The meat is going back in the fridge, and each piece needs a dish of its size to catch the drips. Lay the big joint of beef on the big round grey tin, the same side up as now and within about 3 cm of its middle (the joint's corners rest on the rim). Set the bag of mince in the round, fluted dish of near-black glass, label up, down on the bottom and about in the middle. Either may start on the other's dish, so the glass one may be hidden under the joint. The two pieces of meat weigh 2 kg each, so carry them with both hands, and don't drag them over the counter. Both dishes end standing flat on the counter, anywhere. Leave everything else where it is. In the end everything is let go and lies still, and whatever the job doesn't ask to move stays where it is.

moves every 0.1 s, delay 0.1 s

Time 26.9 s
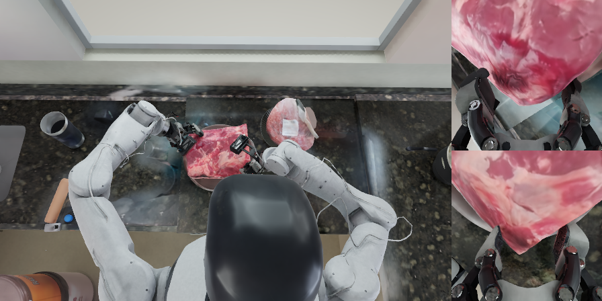C570 R519774331455587519561515578073e610725274 L470772355566575495438550440091e412689289

R477486494502495506500 L529485494499504492500
R477486494502496506500 L529485494499504492500
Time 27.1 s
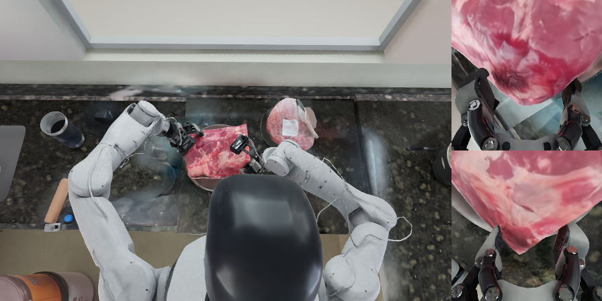C570 R519774331455587519561515578073e610725274 L470772355566575495438550440091e411689289

R477486494502496506500 L529485494499504493500
R477486494502496506500 L529485494499504493500
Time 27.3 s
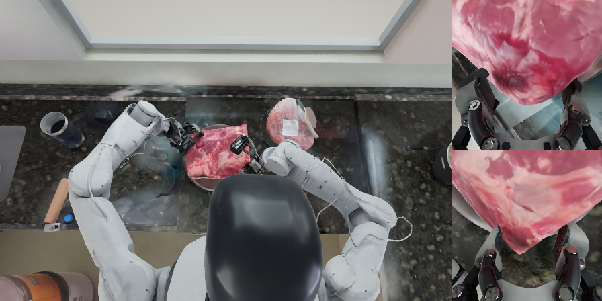C570 R519774331455587519561515578073e610725274 L470772355566575494438550440091e411689289

R477486495503495506500 L529485494499504493500
R477485495503495506500 L529485494499504492500
R482490493501496504500 L523489494499503494500
R489494490500496503500 L516492496499502495500
R494496487500497503500 L511493498499502496500
R497496489500497502514 L506494500500502496514
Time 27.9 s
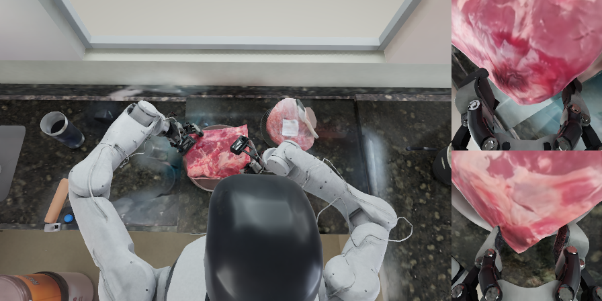C570 R520775329455588518561515578072e611725273 L470772355566575494438550440091e412689289

R498495493501498502513 L503495502500501497505
R500497496501499501508 L499497503
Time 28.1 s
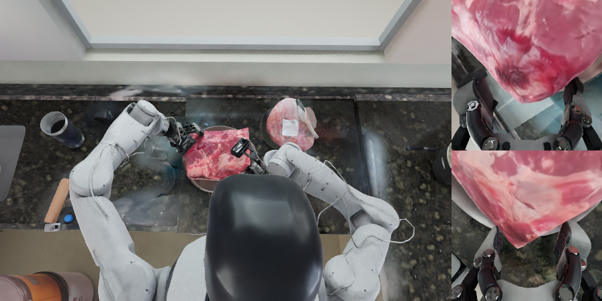C570 R520774327454587517559516579080e612725272 L470771355568573493438551441098e412689290

R503500498e505493501 L496500503500499500500
R504501499499500500500e505493502 L495501503
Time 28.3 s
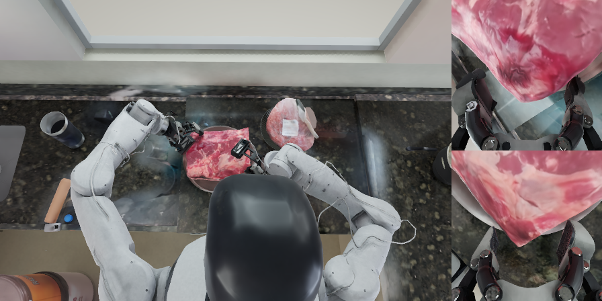C570 R520774327453587517559516579084e613724272 L470771355568573493439551440097e413689290

R504502500 L494501503501499501500
R501501502500501499500 L494501503
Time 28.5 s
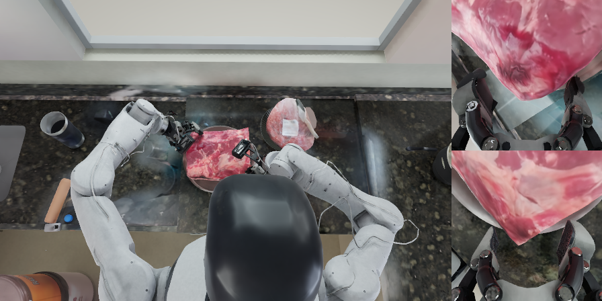C570 R521774326453587517559516579084e614723272 L469771356568573493439552440096e413689290

R500501501 L495501502
R497500501 L498501500
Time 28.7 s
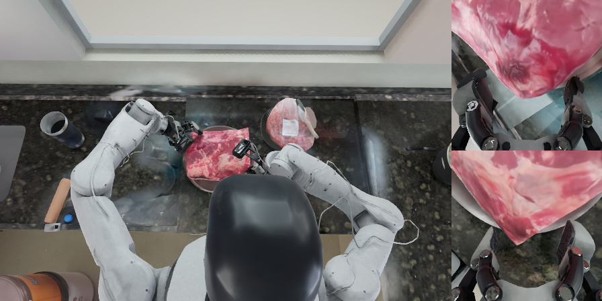C570 R521774327454587517559516579084e614723272 L469771356568573494439552440096e413689290

R496500501 L501501499
R495500501 L502500499
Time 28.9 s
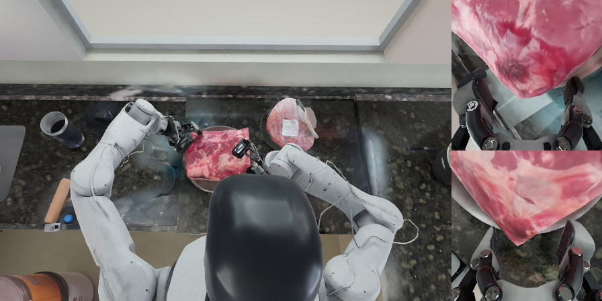C570 R521774327454587517560516579084e614723272 L469771356568573494438552440096e412689290

R497500501
Re503497500
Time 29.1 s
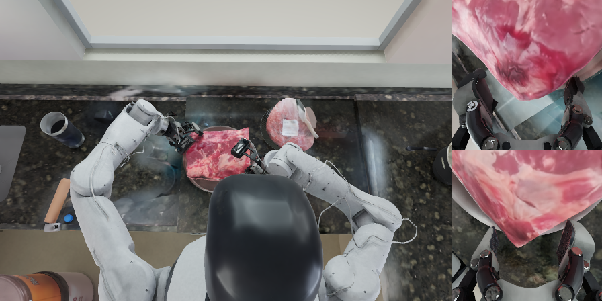C570 R520774327454587517560516579084e613723273 L469772355568573493438551440096e412689290

Re504497499
hold
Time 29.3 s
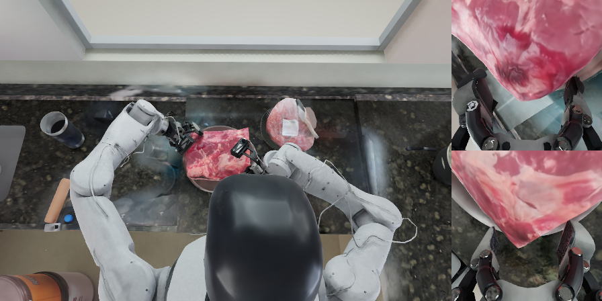C570 R520774327454587517559516579084e613723273 L469771355568573494438551440096e412689290

hold
hold
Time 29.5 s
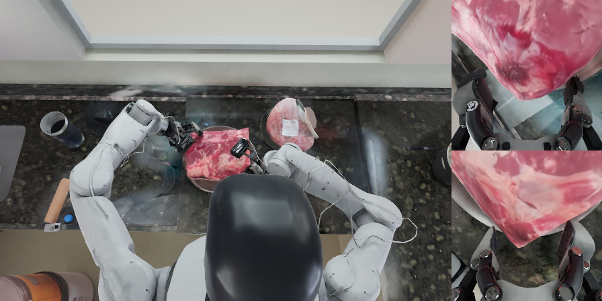C570 R520774327454587517559516579084e613722273 L469771356568573494439552440096e412689289

hold
R503494498 L496494501
R505487496 L493488502
R506480496 L492481503
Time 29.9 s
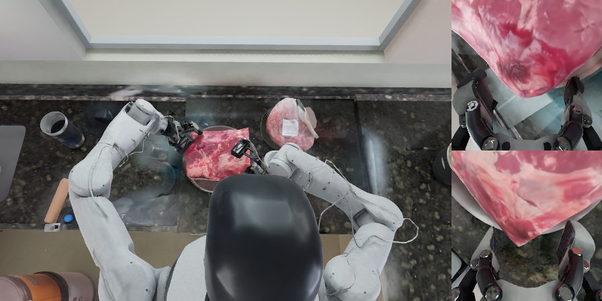C570 R520773326454587517560516579084e614722273 L468770356568573494439552440096e412688289

R505476497 L493478502
R509467495 L490469503
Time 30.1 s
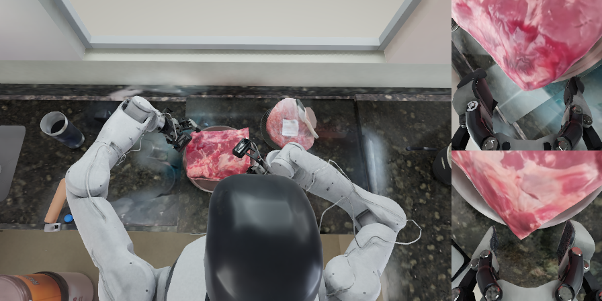C570 R522769325454588516560516579084e615720273 L467766357568573494439552440096e410686289

R512460492 L486463505
R515459491501499500532e517476499 L482461507501500500522
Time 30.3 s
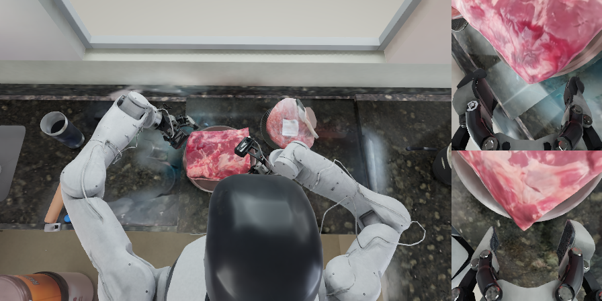C570 R524763324454588516560517579084e617718273 L465759357568573494439552440096e409683288

R516462490501499500532e519474497 L479464508500499501522
R515471492501500499524 L481473507500499501517
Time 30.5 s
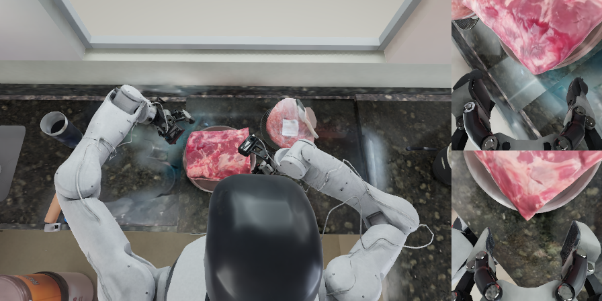C570 R526755321454587516559517579104e621713272 L462751359568573494439552440109e408679288

R511479493501500500508 L486480506501500500505
R506489496 L492491503
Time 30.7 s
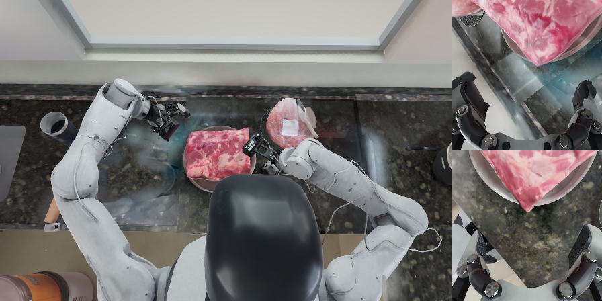C570 R529750320454588516559517579118e623710271 L458746360568573494439552440119e408677287

R503496499e504493499 L496498502
Re502494501
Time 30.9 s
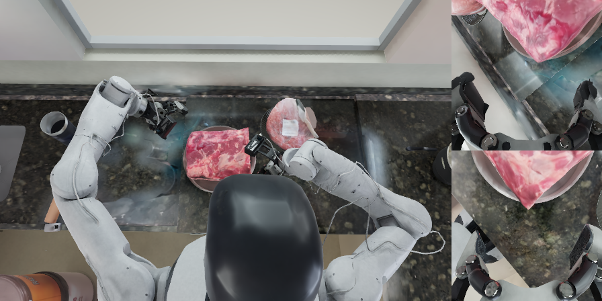C570 R530748319454587516559516579119e624709270 L457744361568573495439552440120e408677287

hold
hold
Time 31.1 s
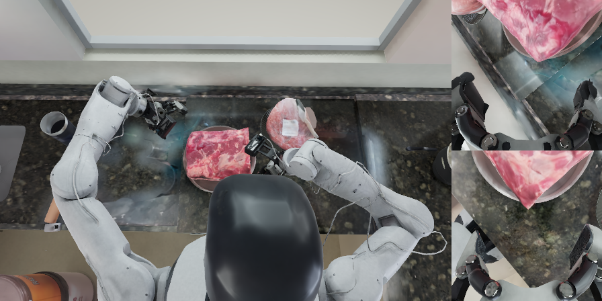C570 R530748319454587516559516579119e625708270 L457744361568573495439552440120e408677287

hold
hold
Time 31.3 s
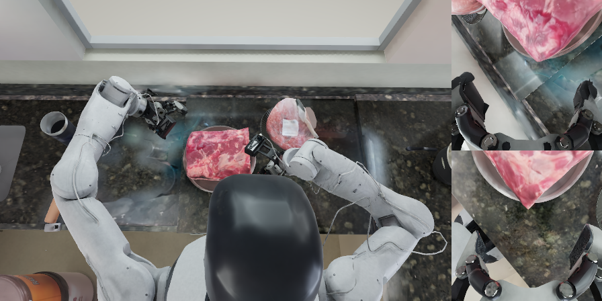C570 R530748319454587516559516579119e625708270 L457744361568573495439552440120e408677287

hold
hold
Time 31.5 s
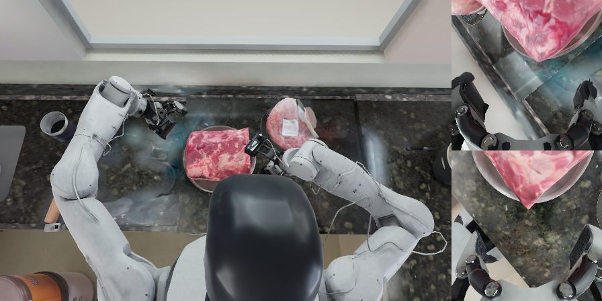C570 R530748319454587516559516579119e625708270 L457744361568573495439552440120e408677287

hold
hold
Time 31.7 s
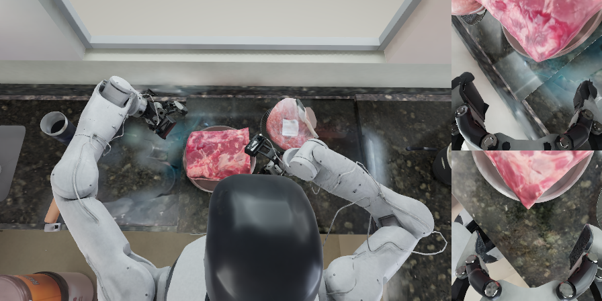C570 R530748319454587516559516579119e625708270 L457744361568573495439552440120e408677287

hold
hold
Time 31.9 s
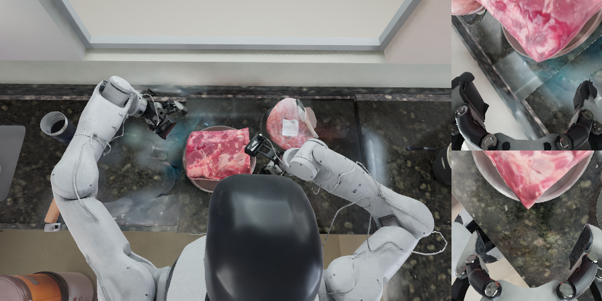C570 R530748319454587516559516579119e625708270 L457745361568573495439552440120e408677287

hold
hold
